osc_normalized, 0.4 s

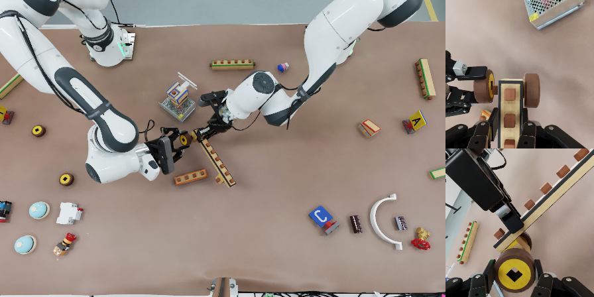R 479 -126 113, -53 65 -55, 76 8 -64, 52. L 478 -56 123, 12 -54 -83, -51 69 -52, 31. Camera 861 37 1038, -35 -2 -94, -1 100 -2

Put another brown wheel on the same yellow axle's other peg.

[-0.001, 0.001, 0.001, 0.004, -0.001, -0.005, 0.75, 0.000, 0.000, 0.000, 0.000, 0.000, 0.000, 0.99]
